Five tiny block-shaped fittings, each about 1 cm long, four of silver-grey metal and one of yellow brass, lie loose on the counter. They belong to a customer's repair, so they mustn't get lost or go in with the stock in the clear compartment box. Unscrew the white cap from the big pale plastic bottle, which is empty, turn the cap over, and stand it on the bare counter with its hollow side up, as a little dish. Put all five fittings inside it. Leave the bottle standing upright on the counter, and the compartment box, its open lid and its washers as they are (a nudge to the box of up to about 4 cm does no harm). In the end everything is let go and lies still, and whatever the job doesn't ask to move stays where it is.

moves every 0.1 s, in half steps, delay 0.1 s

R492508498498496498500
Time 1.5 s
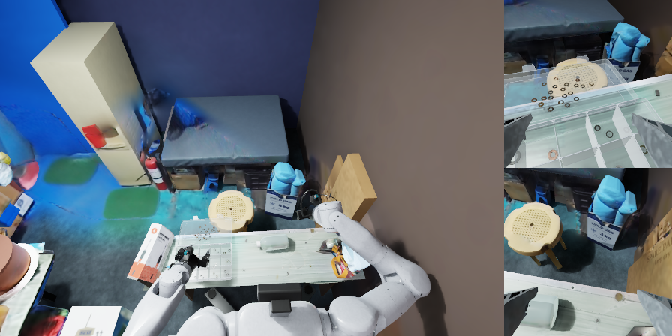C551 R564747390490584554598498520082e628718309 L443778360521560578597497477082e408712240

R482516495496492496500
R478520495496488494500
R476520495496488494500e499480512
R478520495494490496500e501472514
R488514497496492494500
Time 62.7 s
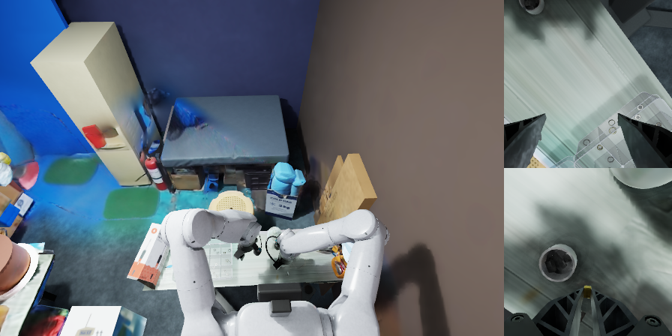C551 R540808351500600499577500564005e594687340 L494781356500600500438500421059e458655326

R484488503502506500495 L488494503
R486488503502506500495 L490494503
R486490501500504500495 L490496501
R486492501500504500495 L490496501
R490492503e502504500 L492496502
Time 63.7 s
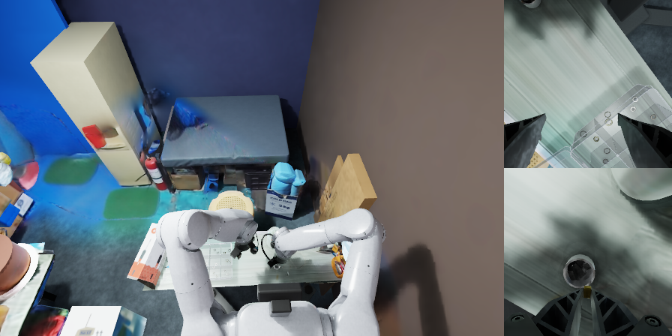C551 R535804351500600499582500557005e592687341 L491779357500600500438500421059e456654324

R492492506 L492496500
R490492503502504502495 L492498502
R492492502 L492498502
R492492502500504500495 L492498502
R492494502 L492496502
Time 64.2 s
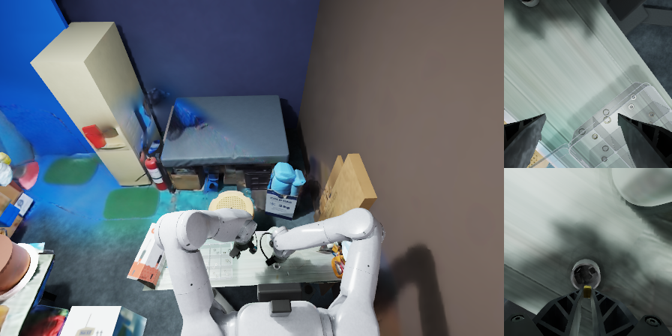C551 R533802351500600499584500554005e591686341 L490778357500600500438500421059e455653323

R492494504 L494498500
R496496504 L496500502
R500498504
R500498504
R500498504
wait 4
R506512500
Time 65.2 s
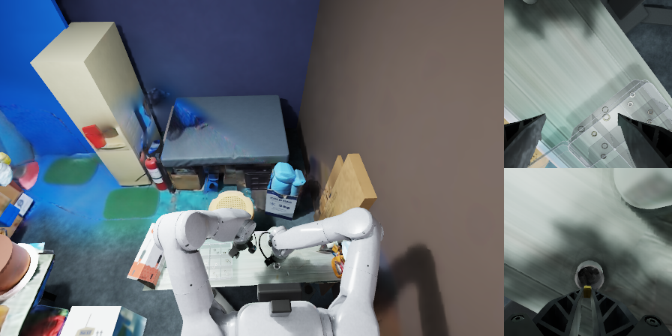C551 R532802351500600500585500553005e591686341 L489778357500600500438500421059e455653323

R510522499
R514530495
R512526495
R508522496
R504520496
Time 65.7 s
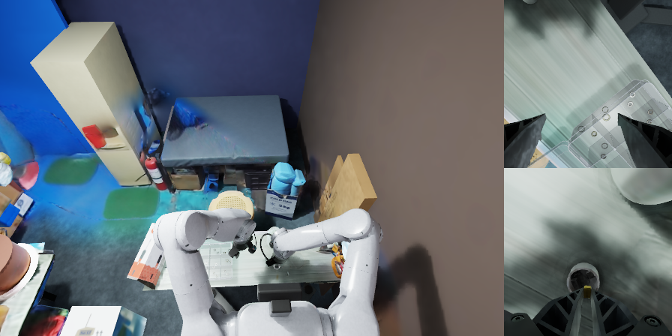C551 R533806351500600500585500553005e591688342 L489778357500600500438500421059e455653323

R504514496500502500514
R502508496498500500510
R510500491498506500511
R521494485500514500500
R523492483500514498500
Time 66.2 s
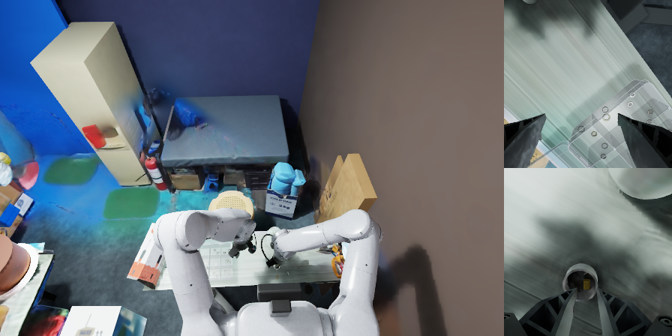C551 R535808350499600500587500548018e592689341 L489778357500600500438500421059e455653323

R521494483498514498505
R519496485498514500500
R519498485498512500500
R519496487500512500500
R517494487500514500500e527506489
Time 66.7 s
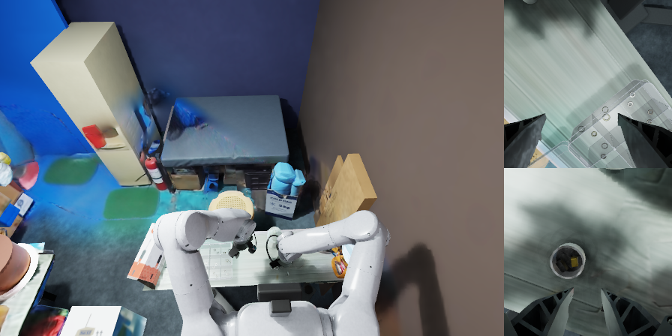C551 R539806348500600500592500539022e596688340 L489778357500600500438500421059e455653323

R515494487498512500500e527506489
R507496488498510502500
R513492487498510502500
R519488485498510500500
R523484485500510500500
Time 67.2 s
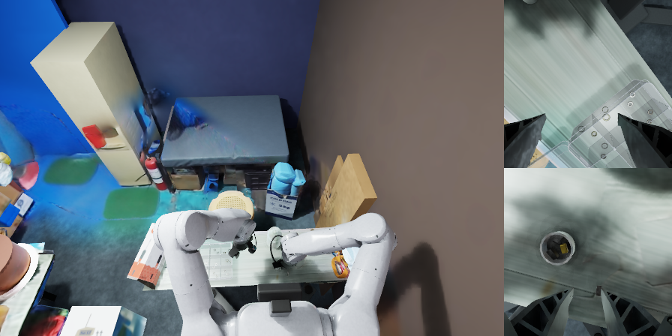C551 R542804345500600500596500529022e602689337 L489778357500600500438500421059e455653323

R521484483500510500500
R515490487500506500500
R506498494
R502500496e508508496
Re506508496
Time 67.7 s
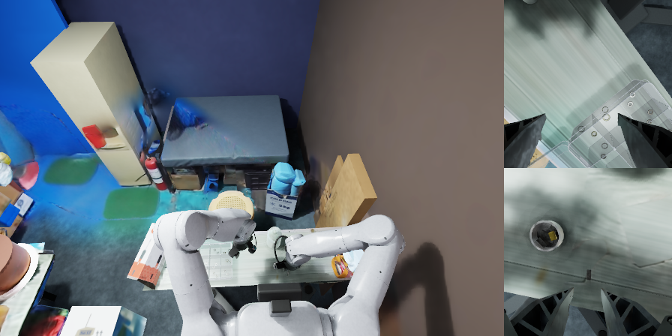C551 R546802344500600501597500524022e606687335 L489778357500600500438500421059e455653323

R500502494
R500502496
hold
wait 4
R500512500
R500524498
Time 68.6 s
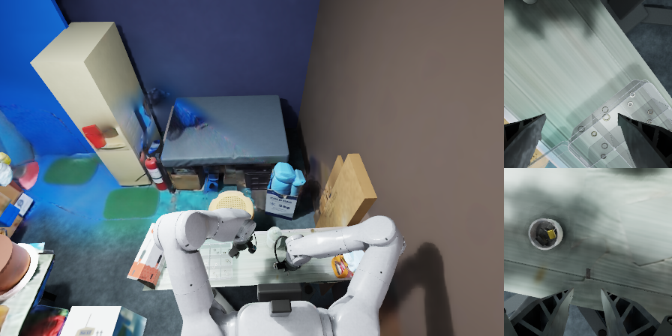C551 R545802343500600500597500524022e606688334 L489778357500600500438500421059e455653323

R502530498
R502532496
R502532498
R502522498
R502520498
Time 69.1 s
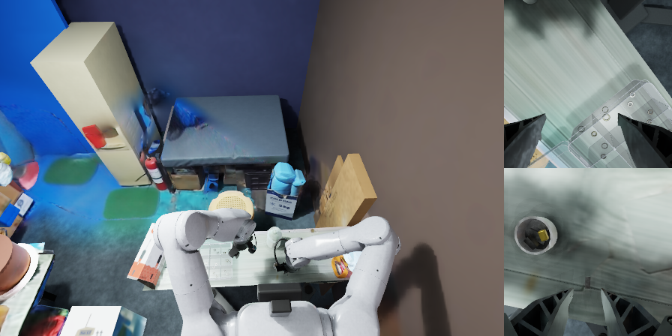C551 R546809343500600500597500524022e605692336 L489778357500600500438500421059e455653323

R500526500
R500522498
R500514498
R500508502500500500491e502512500
R502506502500500500491e504510498
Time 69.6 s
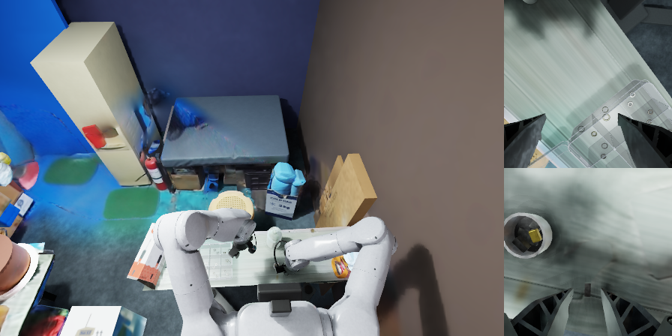C551 R546813342500600500597500525021e604695337 L489778357500600500438500421059e455653323

R500504502500502500490
R500504500500502500494
R500504500498502500487
R500504498498500500490
R492494502500494500500
